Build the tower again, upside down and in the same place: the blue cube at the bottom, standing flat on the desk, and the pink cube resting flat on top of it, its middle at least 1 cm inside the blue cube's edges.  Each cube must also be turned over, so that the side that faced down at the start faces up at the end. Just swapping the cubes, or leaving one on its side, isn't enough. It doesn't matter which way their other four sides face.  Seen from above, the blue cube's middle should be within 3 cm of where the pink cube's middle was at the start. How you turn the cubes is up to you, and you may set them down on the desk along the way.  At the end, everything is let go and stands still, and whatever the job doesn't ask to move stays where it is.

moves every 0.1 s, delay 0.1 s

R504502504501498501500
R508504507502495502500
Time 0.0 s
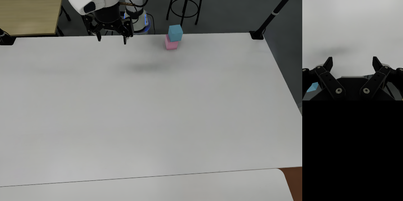C564 R470618361496600506400495508089e477556477

R523509520505486505500
R534514532507478508500
R544516544509472511500
R549516552510468512500
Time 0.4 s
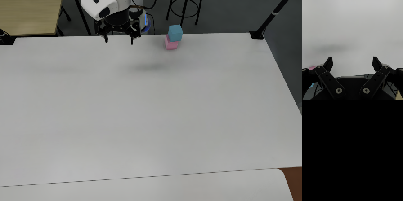C564 R477622365492599510400492496089e478556478

R548514556511467512500
R546514557511466513500
R543513555511467513500
R542514553511467513500
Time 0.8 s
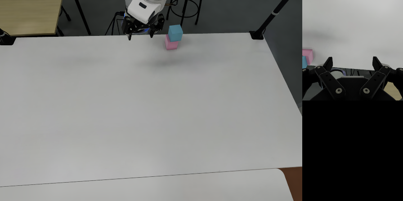C564 R495627379477596515409484463089e482554484

R541513552510467513500
R541513550510467512500
R540513549510467512500
R539512547510467513500
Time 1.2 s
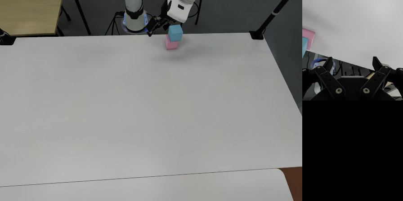C564 R512633393462591515428481434089e485553489

R539512546510467513500
R539512545510467513500
R540512543510467513500
R541513541510468513500
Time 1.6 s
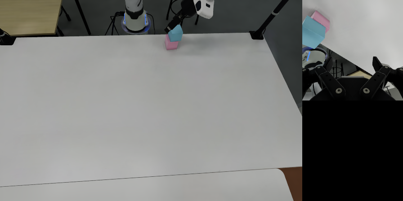C564 R527638408448585509455482412089e489553491

R541516539511468513500
R542518538511468513500
R541522536511468513500
R540524535510469513500
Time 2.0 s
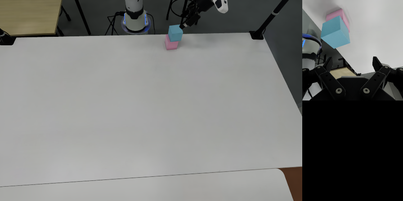C564 R541644422438579499487489401089e493554492

R528525528509473512500
R517526521508477510500
R504519508506484508500
R497512499504489505500
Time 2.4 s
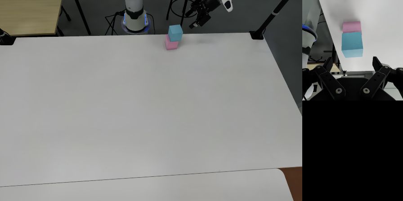C564 R551652432432573488514498401089e499556489

R496505494502494503500
R498501493500496501500
R499499493499497500500
R500499493
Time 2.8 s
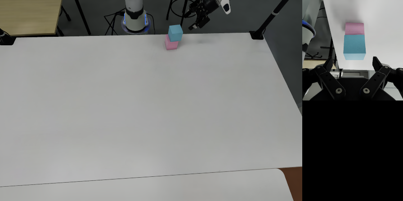C564 R550655433431571487519501402089e500556488

R500499494
R499499494
R499499495
R499499497
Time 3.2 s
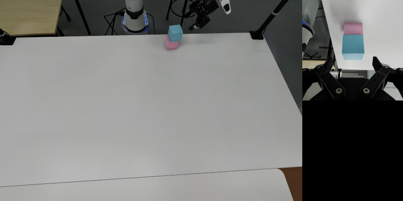C564 R550655432431571486521500402089e500556488

R499499498
hold
hold
hold
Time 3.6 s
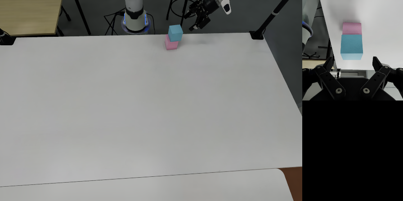C564 R550655431431571485522500402089e500556488

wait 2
R495504499
R491509497500501500500
R480520493500503500500
R470529491500504501500
R468531491500503501500
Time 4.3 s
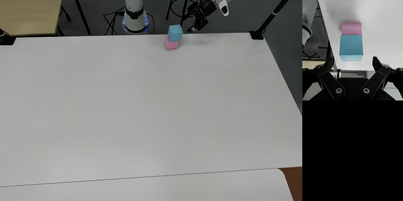C564 R547658430431571485521500402089e499556488

R470529493
R479519497
R487510499
R494503500
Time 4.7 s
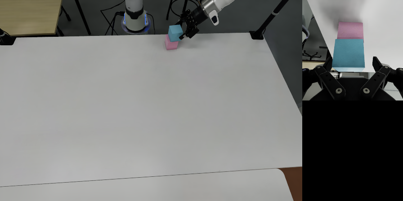C564 R539666428430570488520502402089e498556487

R498500500
hold
hold
hold
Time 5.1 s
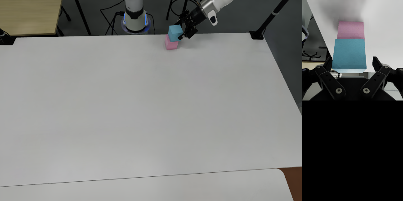C564 R538666428430570487520502402089e497556488

hold
R500500500499502499460
R500500500499502499460
R500499501499501500460
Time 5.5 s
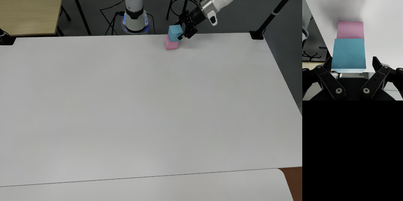C564 R538666428430571487519501402081e497556488

R500499502500501500460
R501499502500500500460
R500499502500500500460
R500494502501499500460
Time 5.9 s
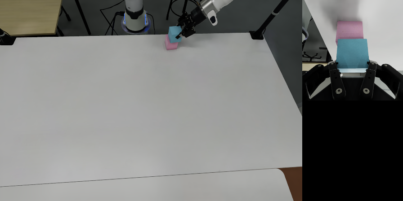C564 R538666428430571487519500402054e497555488

R500488501502499501460
R494481500504498493490
R487476498507497485490
R480478497509497476490
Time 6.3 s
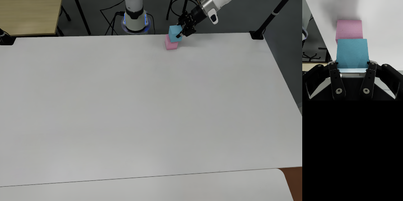C564 R538664427432572486520500402054e495555491

R473481496510497470490
R468487495510497467490
R468492496510496466490
R470498495510496465490
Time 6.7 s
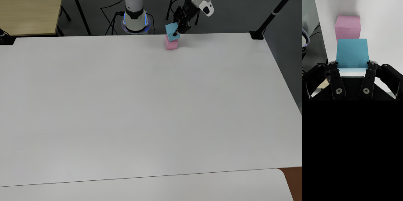C564 R532659424455589493522504403054e483552505

R473502494509495465490
R475504491509495466490
R477506489509495466490
R479507486509496466490
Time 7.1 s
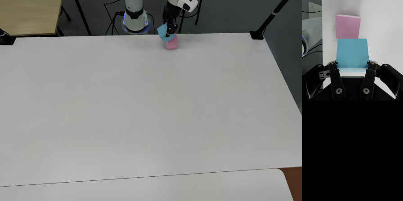C564 R523659421489599502526505404054e472553516

R480508484509496466490
R481510481509496467490
R483511479508496467490
R485514475508495468490
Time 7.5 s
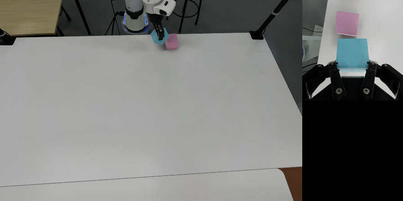C564 R516661418523597511530504405054e465553516

R486518472509495468490
R486522470509495470490
R486525467509495472490
R489530468507495479490
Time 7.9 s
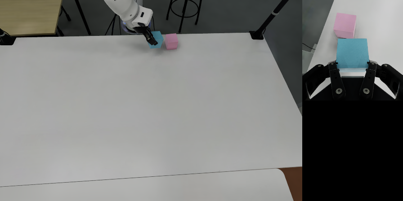C564 R510665413553582519533500406054e464553506

R492535471506495485490
R498530477504495492490
R501523483502495496490
R503512487501496497490
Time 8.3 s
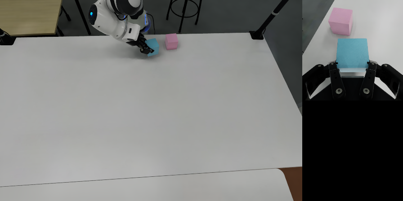C564 R507674408564573524534500406054e471553489

R503503489500497497490
R503498491500498497490
R502497492500499497490
R502497492500499497490
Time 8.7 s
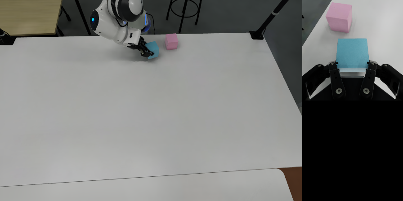C564 R507677407564573525536501407054e474554485

R502497493500499497490
R501499493
R500501495
R499502497
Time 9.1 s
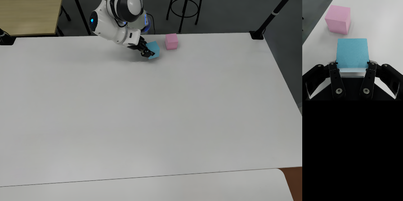C564 R508676406565571525537499407054e475554484

R499502499
hold
hold
R500498501
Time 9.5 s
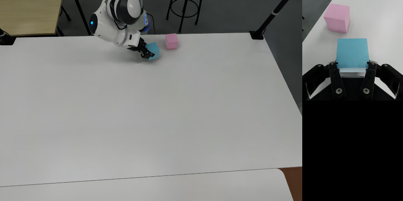C564 R507676405565571526537500407054e476555482

R501498501
R501498501
R502498501
R502498501
R502498501
R501498501
R500498501
hold
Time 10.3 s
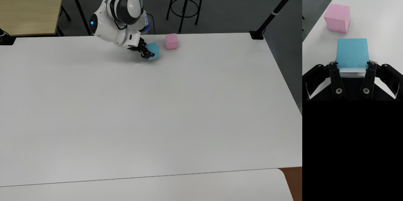C564 R507676405565571526537500407054e476555482

hold
hold
R500501502
R500501502
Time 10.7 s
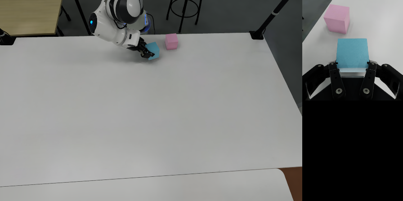C564 R507676405566571526537499407054e475555482

R500501502
R500504501
R500507499
R500507498
R500509497
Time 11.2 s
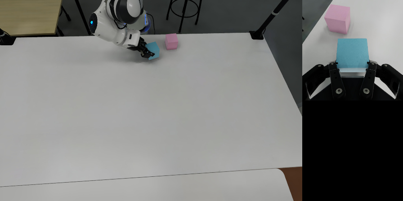C564 R507676406566571526537500407054e475555482

R499512497
R499514496
R499516496
R498518495
